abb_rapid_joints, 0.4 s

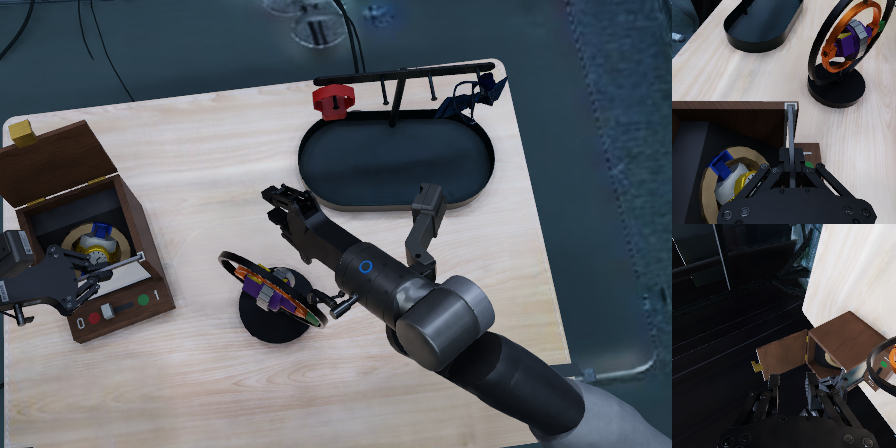R joints 15 23 -40 -131 121 -26 -60, 412 29 286, 69 57 -46, -50 -9 -86, 25. L joints -27 66 51 -72 -47 -16 -65, 407 266 125, 21 -86 -47, -97 -24 0, 4. Camera 120 -1 1121, 30 -4 -95, -13 -99 0
T_ROB_R: MoveAbsJ [14.9,22.5,-40.1,-130.7,120.6,-26.2,-59.6], vmax, fine, tool0;
T_ROB_R: g_MoveTo 25.2;
T_ROB_L: MoveAbsJ [-27.4,65.7,51.1,-72.1,-47.0,-15.6,-65.3], vmax, fine, tool0;
T_ROB_L: g_MoveTo 4.0;

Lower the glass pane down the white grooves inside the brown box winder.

T_ROB_R: g_MoveTo 26.2;
T_ROB_L: MoveAbsJ [-27.2,65.6,51.3,-71.7,-47.0,-15.9,-64.8], vmax, fine, tool0;
T_ROB_L: g_MoveTo 22.5;
